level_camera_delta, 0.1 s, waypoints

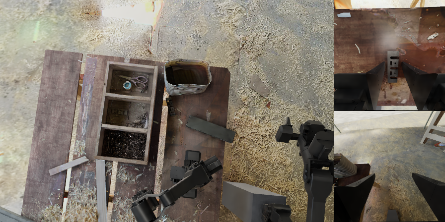R 471 1185 120, 8 64 76, 99 1 -12, 86. L 99 1467 -68, -9 100 0, 12 1 99, 38. Camera 1480, 1 99 13, 100 -1 0

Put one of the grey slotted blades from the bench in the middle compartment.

R500499500500500500500 L500500500499501500495
